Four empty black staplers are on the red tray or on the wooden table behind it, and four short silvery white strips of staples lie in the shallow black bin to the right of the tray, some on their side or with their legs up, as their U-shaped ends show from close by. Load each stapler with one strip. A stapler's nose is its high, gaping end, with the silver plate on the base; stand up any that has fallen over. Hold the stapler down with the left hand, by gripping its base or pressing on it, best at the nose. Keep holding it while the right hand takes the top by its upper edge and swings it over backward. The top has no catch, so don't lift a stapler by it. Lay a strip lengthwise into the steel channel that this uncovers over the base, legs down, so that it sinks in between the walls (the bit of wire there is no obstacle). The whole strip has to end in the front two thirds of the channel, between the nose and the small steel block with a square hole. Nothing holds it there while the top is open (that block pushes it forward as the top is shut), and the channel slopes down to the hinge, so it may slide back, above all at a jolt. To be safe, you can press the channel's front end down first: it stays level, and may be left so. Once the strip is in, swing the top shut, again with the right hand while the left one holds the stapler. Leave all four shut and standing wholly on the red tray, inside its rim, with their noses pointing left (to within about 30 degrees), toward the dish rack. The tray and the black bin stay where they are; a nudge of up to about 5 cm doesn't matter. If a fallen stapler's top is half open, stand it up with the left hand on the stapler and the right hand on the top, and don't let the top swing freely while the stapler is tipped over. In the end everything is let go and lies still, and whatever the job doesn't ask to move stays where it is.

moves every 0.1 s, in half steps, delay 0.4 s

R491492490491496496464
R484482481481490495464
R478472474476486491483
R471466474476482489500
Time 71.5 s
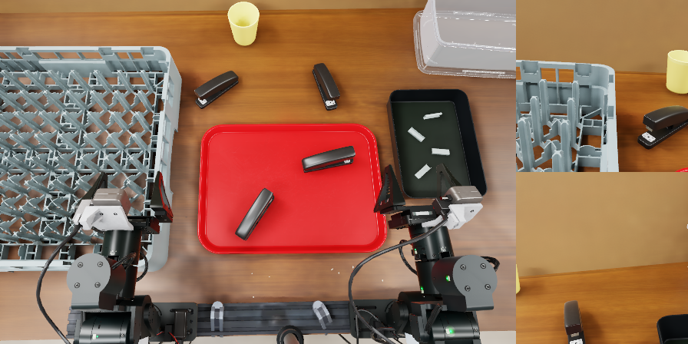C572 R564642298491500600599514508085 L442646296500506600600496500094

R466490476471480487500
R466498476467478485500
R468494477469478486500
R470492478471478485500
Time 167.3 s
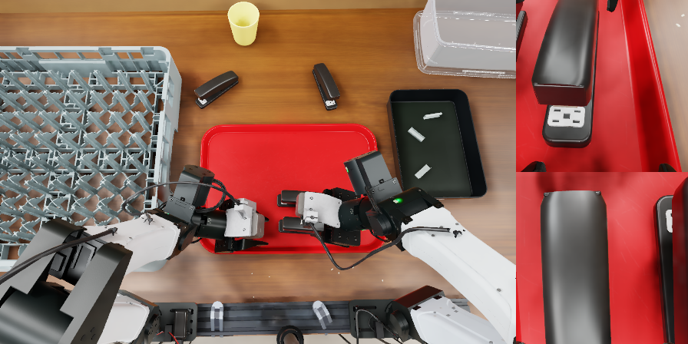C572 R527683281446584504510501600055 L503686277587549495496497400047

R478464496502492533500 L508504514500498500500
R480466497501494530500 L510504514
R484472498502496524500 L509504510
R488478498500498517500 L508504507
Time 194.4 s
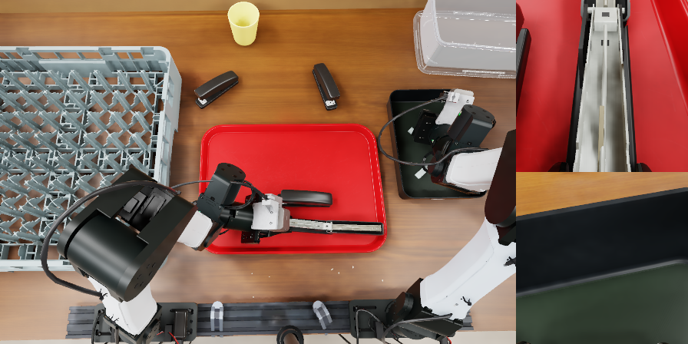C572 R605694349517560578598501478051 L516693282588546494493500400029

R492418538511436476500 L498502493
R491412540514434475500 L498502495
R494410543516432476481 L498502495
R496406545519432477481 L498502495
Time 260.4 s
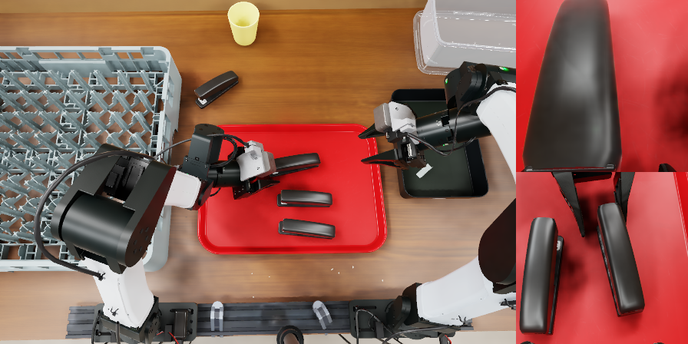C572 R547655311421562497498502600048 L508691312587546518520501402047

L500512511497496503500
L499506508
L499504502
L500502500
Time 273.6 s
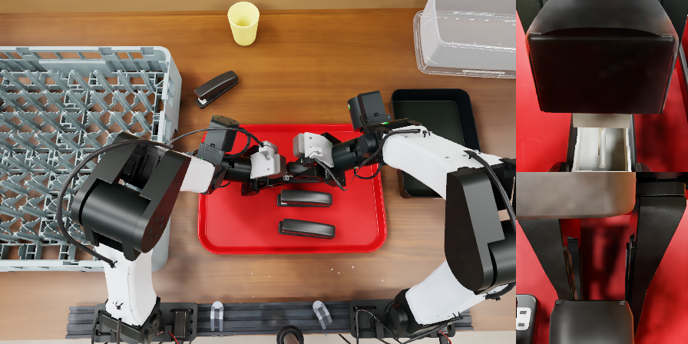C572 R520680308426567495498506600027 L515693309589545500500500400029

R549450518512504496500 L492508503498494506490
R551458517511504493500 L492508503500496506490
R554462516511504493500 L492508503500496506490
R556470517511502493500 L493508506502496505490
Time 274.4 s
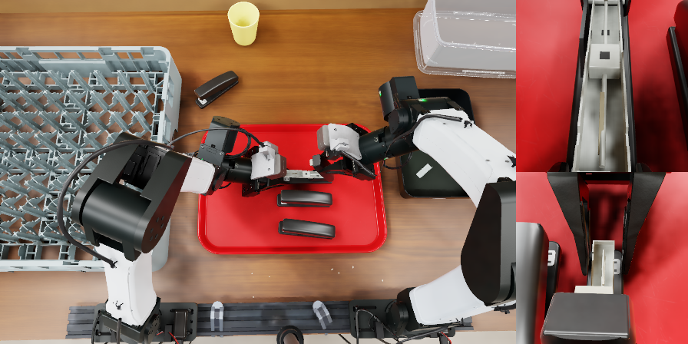C572 R532672309431572494497506600027 L515693309589545500501499400029

R562510513508502486500 L492508505504498506490
R557520513508502486500 L492508505504498506490
R558528511506502485500 L493508506504498506490
R552536509503500486500 L493508506504498506490
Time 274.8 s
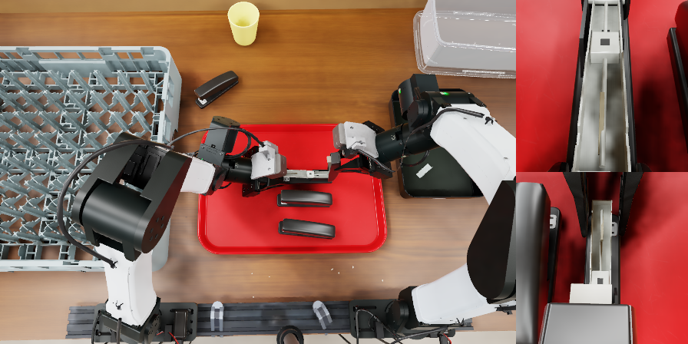C572 R541671309434575495498504600027 L515693309589545500501498400029

R548544508501500485500 L492508505507498505490
R541550505502500490500 L492508505507498505490
R537552505502500494500 L492508505507498505490
R525542501 L492508503505500504490
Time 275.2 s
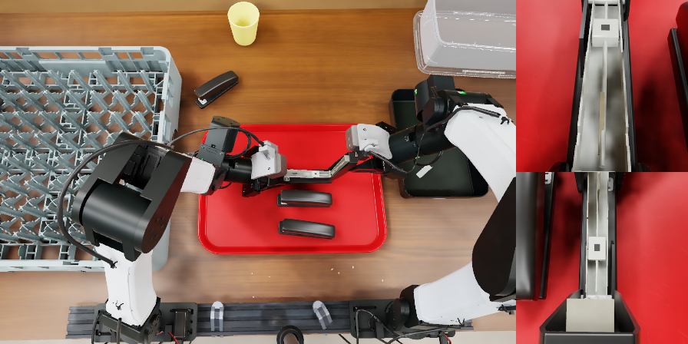C572 R547673309438578497499503600027 L515693309589545500502497400029

R517540500 L493508502505500504490
R511538500 L493506502507500505490
R509538499 L492506503507500505490
R503530499 L493506502507500505490
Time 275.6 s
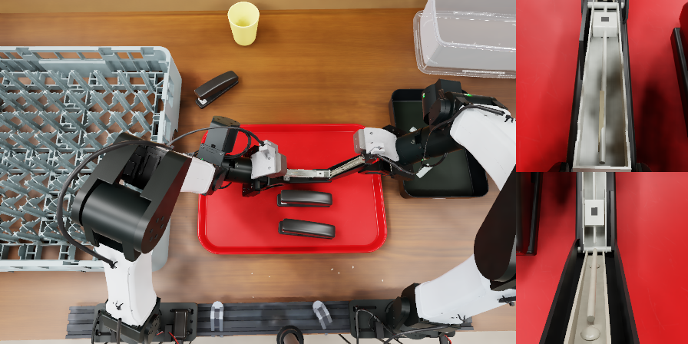C572 R553680310442581497499504600027 L515693309589545501503497400029

R499522497 L495506502507500505490
R496522499 L493506502505500504490
R496524499502500507500 L495506502505500504490
R496526499502500507500 L495506502505500504490
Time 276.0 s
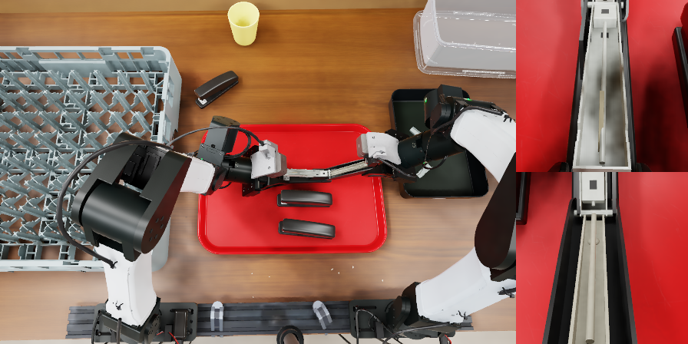C572 R556684310444582497499503600027 L515693309589546501503497400029

R494524498502500507500 L495506502505500504490
R494518498502500507500 L495506502505500504490
R492512499502500507518 L495506502505500504490
R490508498501500509518 L495506502505500504490
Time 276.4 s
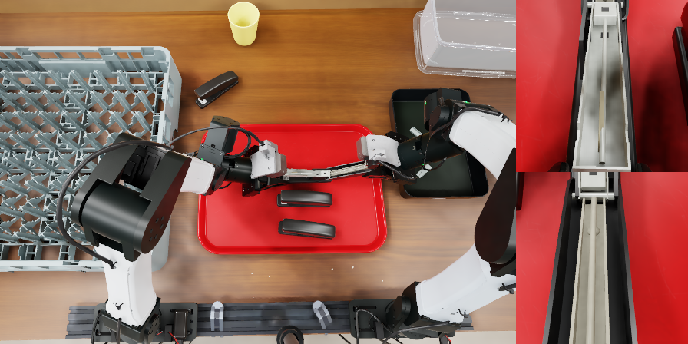C572 R557687310444583497499503600027 L515693309589546501503497400029

R490506492499500508509 L495506502505500504490
R489504489496500509500 L495506502
R489504489496500509500 L495506502
R491506490497502507500 L495506502
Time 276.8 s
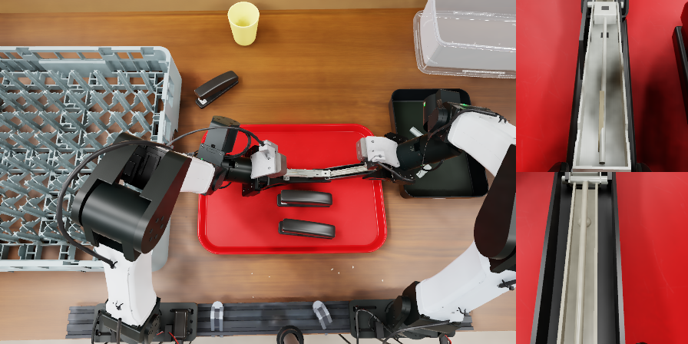C572 R557689311445583498498501600044 L515693309589546501502498400029

R495504492 L495506502
R498502495 L495506502
L495506502
L495506502
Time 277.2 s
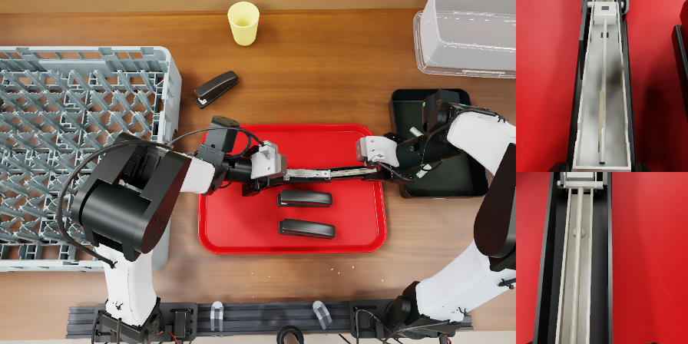C572 R556689311443582498498501600044 L515693309589546501502499400029

L495506502
L495506502
L495506502
L495506502
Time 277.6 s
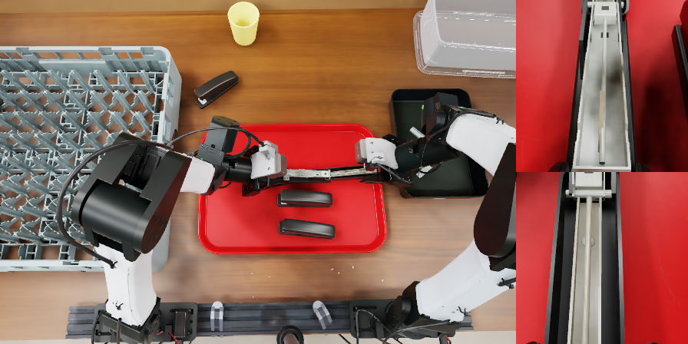C572 R556689310441581498499502600044 L515693309589546501502499400029

L495506502
L495506502
L495506502
L495506502
L495506502
R500464500503500499500 L495506502
R501430503505500498500 L495506502
R504416512504514495500 L495506502
R508410531507530492500 L495506502
R510420530499544491500 L495506502
R510430525491550490500 L495506502
R516434525486554491500 L495506502
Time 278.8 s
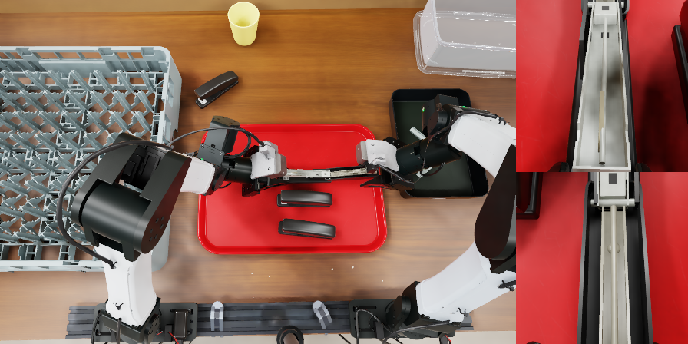C572 R556683309441581497502505600044 L515693309589546501502499400029

R520434527486556491500 L495506502
R528436534487556489513 L495506502
R536438539488556487513 L495506502
R544448542488556487506 L495506502
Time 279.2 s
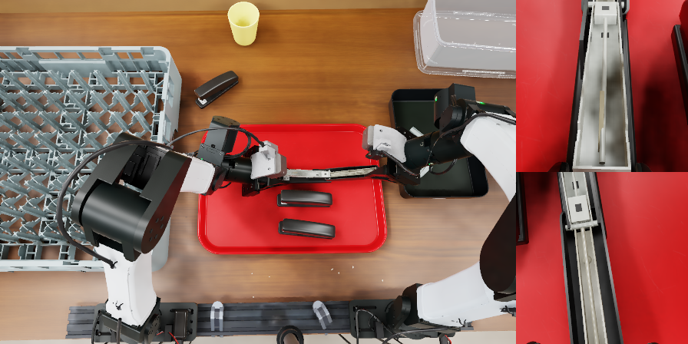C572 R557675310444583505525511596044 L515693309589546501502499400029

R546454541488556487500 L495506502
R547460539488556487500 L495506502
R549466540488556487500 L495506502
R549472540487556489500 L495506502
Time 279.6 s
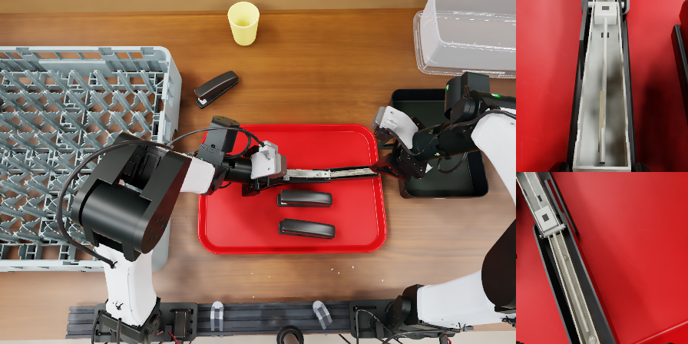C572 R560670314449585510546518587056 L515693309589546501502499400029

R551476541485556488500 L495506502
R551482541483556487500 L495506502
R552486539483556487500 L495506502
R553486539485556488500 L495506502
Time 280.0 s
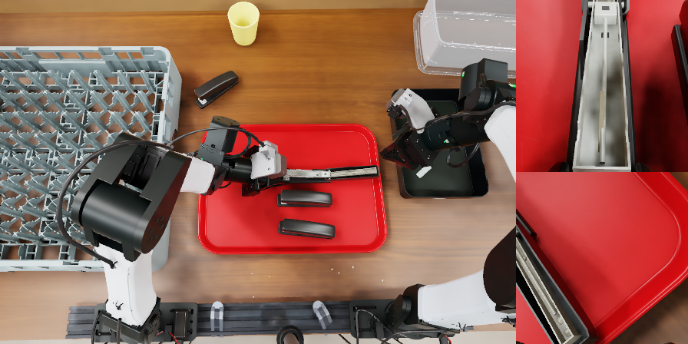C572 R566667319456588516568521570056 L515693309589546501502499400029

R555488540485556488500 L495506502
R555488540485556488500 L495506502
R553488539485556488500 L495506502
R553490539486556486500 L495506502
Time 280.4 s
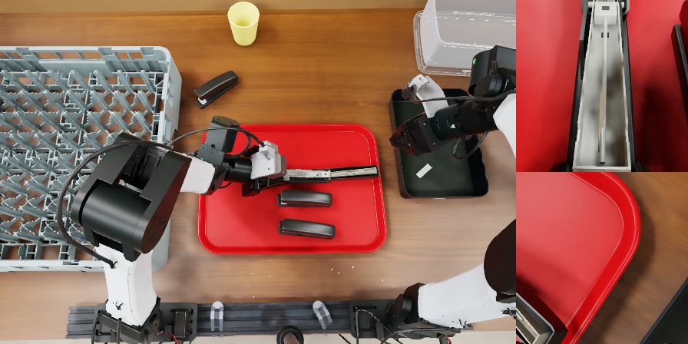C572 R574667325465592518586524544056 L515693309589546501502499400029

R553492539486556486500 L495506502
R554496538484556485500 L495506502
R555498536484556485500 L495506502
R554504533484556485500 L495506502
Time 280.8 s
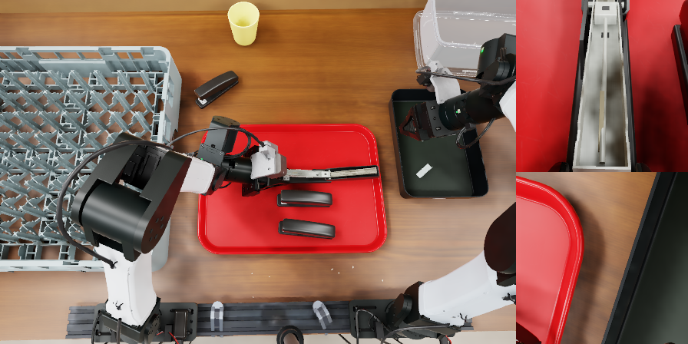C572 R579667329472594518595524521056 L515693309589546501502499400029

R551508530484556485500 L495506502
R547514524484556485500 L495506502
R540520519485554484500 L495506502
R535524515485554484500 L495506502
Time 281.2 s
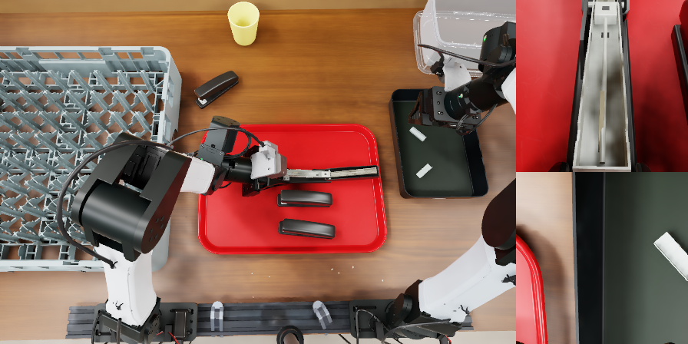C572 R585670334480597514597521493056 L515693309589546501502499400029

R530528516486556482500 L495506502
R526530516486556482500 L495506502
R522530515486554482500 L495506502
R515514516493540485500 L495506502
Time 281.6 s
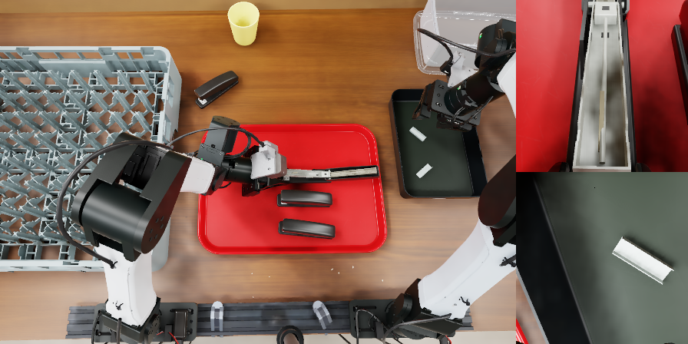C572 R590677335486599506592515463056 L515693309589546501502499400029

R510510512495534485500 L495506502
R509506510495528485500 L495506502
R507512509495526485500 L495506502
R506512507494522487500 L495506502
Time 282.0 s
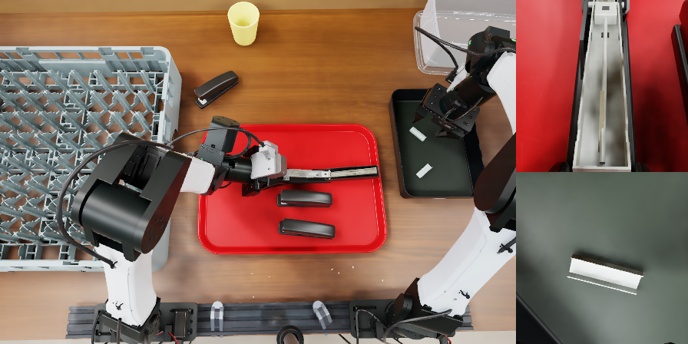C572 R593683335491600499581507442056 L515693309589546501502499400029

R505504510498514489500 L495506502
R505502515502508488500 L495506502
R505502521504502489500 L495506502
R506506519504500489500 L495506502
